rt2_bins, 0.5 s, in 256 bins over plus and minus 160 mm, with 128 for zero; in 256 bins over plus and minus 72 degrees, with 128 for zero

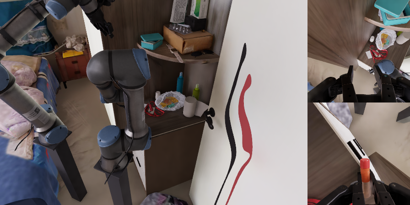R 356 -173 16, 0 0 -100, -23 97 0, 17. L 355 -46 571, 47 -11 -87, -24 -97 -1, 42. Camera -525 -695 957, 72 31 -62, 40 -92 0

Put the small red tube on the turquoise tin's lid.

0 128 128 128 128 128 128 255 97 196 123 126 127 115 1
